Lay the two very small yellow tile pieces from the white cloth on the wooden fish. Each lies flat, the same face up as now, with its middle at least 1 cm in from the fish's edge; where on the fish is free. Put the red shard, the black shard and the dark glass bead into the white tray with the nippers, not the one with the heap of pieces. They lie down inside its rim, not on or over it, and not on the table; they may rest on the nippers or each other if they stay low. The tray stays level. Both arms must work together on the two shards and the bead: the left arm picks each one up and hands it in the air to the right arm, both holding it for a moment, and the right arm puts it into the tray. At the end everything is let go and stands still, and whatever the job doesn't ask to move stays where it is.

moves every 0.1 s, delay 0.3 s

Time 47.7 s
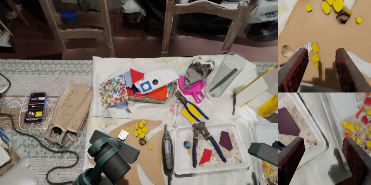C560 R610682284517594530588499453041e635668228 L482684292511596524590500457028e444667234

hold
hold
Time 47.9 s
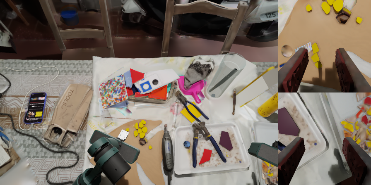C560 R610682284517594530588499453041e635668228 L482684292511596524590500457028e444667234

done
